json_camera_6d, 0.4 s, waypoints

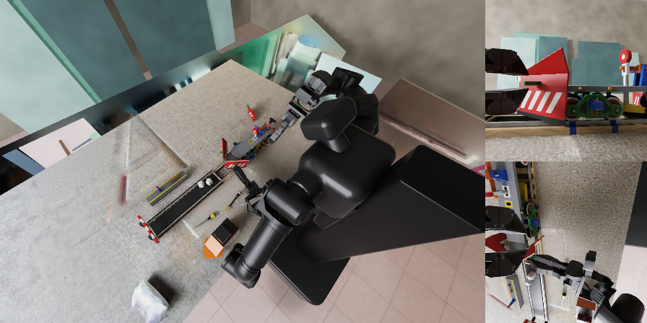R 144 -102 918, -46 61 65, -52 41 -75, 26. L -37 40 1032, -57 -71 42, 0 51 86, 21. Camera 996, -1 -52 -85
{"right": {"position": [0.144, -0.102, 0.918], "rotation": [0.718, 0.683, -0.130, -0.524, 0.408, -0.747], "gripper": 0.026}, "left": {"position": [-0.037, 0.040, 1.032], "rotation": [0.820, -0.494, 0.291, 0.000, 0.507, 0.862], "gripper": 0.021}}

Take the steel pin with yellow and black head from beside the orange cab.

{"right": {"position": [0.144, -0.102, 0.918], "rotation": [0.718, 0.684, -0.131, -0.525, 0.408, -0.747], "gripper": 0.028}, "left": {"position": [-0.017, 0.064, 1.021], "rotation": [0.820, -0.494, 0.289, 0.007, 0.513, 0.858], "gripper": 0.021}}
